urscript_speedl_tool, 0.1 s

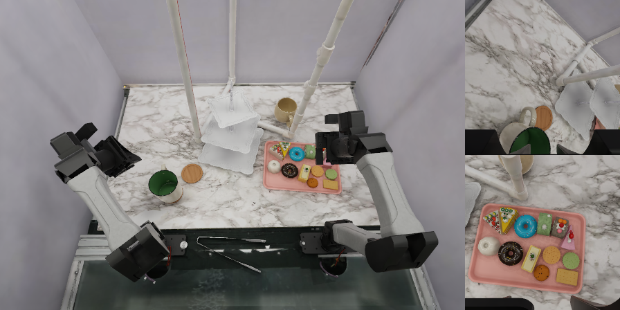R 324 767 401, -2 88 48, 100 0 3, 74. L -307 718 374, 22 69 69, 77 -56 32, 32. Camera 961, 0 87 49, 100 0 0

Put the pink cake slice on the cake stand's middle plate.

speedl(in_tool([-0.023, -0.004, 0.003, 0.00, -0.08, -0.01]), a=5) # right
rq_move(1) # right
speedl(in_tool([0.000, 0.000, 0.000, 0.00, 0.00, 0.00]), a=5) # left
rq_move(144) # left
